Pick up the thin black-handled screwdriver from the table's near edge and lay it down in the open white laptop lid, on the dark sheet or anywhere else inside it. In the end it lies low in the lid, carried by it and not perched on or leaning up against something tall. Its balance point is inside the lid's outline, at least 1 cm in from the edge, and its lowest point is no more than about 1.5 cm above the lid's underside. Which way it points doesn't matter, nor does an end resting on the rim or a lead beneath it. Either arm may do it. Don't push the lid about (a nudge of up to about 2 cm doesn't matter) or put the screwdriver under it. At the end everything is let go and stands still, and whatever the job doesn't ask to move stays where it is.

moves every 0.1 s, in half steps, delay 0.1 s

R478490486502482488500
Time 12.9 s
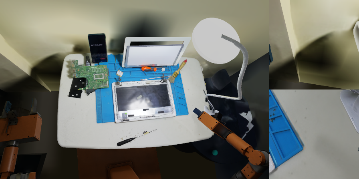C572 R609689272491583556584536460088e614682176 L410683284487534593599497515088e431681140

R456476473504466476500
R431472461505452466490
R414470456506440458489
R396472454496426459488
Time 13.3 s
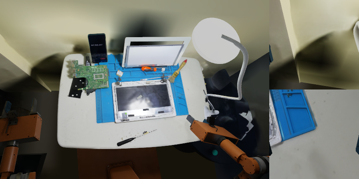C572 R595685264492584554599513494079e614683182 L410683284487534593599497515088e431681140

R386476452484420461491
R380476463483416465488
R376480465485412469491
R378488465486410476489
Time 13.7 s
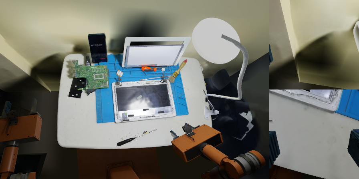C572 R570681253488593534581490557064e605683207 L410683284487534593599497515088e431681140

R380494465485410479491
R386498468486416484489
R389502469487418490492
R399506472489424494500
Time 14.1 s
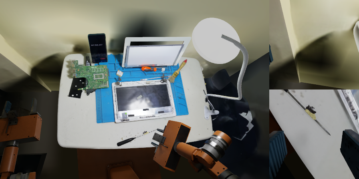C572 R544681245484598512525492597050e590678222 L410683284487534593599497515088e431681140

R409508476488432496500
R424510480490442500500
R434510484491450503500
R455510489494464501500
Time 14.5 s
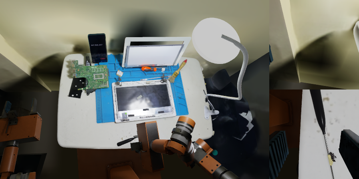C572 R526684240483598496477500597050e582674226 L410683284487534593599497515088e431681140

R470506495498478502500
R486502500500490500500
hold
hold
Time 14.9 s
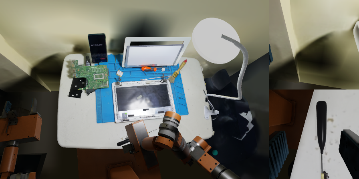C572 R521685239483598493467501594049e580673228 L410683284487534593599497515088e431681140

hold
hold
R503522509503500492492
R503544519507498483492
R503556517508496477489
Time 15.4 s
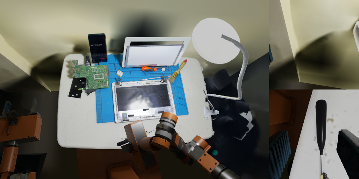C572 R521688240487599495466501594044e580673229 L410683284487534593599497515088e431681140

R504562513508494475491
R503550507504496486500
R502538502
R502524500
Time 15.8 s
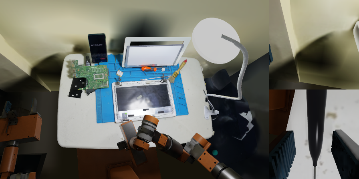C572 R521700243499600499464501593034e582673230 L410683284487534593599497515088e431681140

R502512500
R500506500
hold
hold
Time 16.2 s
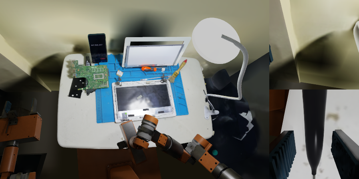C572 R522701243499600499464501593034e583674229 L410683284487534593599497515088e431681140

hold
R500500500500500498466
R500500500500500498466
R500498502500500500477
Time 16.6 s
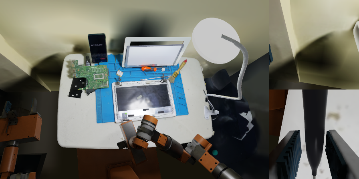C572 R522702243500600499464501593019e583674229 L410683284487534593599497515088e431681140

R500500500500500500486
R500500500500500500486
R502500500500500500486
R501486504
R501472506
R501464531502504500490
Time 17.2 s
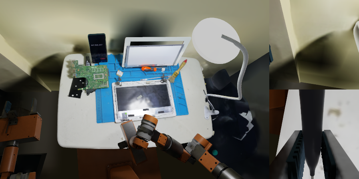C572 R523700244501600499464501593014e582672231 L410683284487534593599497515088e431681140

R504458555502506500490
R504466578500520500490
R506478590500536500490
R508490592500538500490
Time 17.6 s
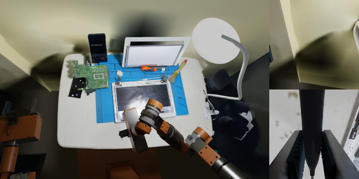C572 R524692258501600499479501598014e580668239 L410683284487534593599497515088e431681140

R508498592500538500490
R509508584500536500490
R508516576500530500490
R507522558500518500490
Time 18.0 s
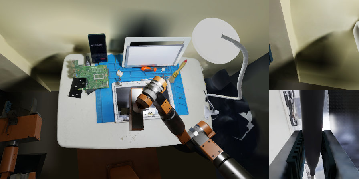C572 R525694275501600499502501600014e580664244 L410683284487534593599497515088e431681140

R505526545500508500490
R504524527
R502522512
R501514506
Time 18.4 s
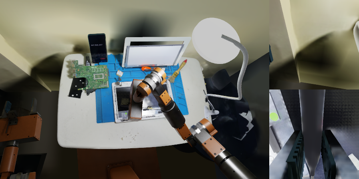C572 R525699284500600499509501600014e581663247 L410683284487534593599497515088e431681140

R502506500
hold
hold
hold
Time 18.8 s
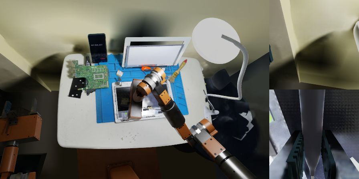C572 R526700284501600499509501600014e582663246 L410683284487534593599497515088e431681140

hold
R500500502500500500520
R500500500500500500520
R500500500500500500514
hold
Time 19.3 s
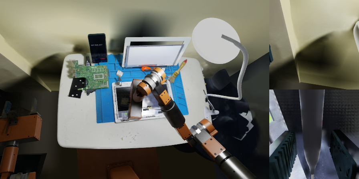C572 R525700284501600499509501600033e582663247 L410683284487534593599497515088e431681140

hold
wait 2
R500484498
R501466496
R500448488
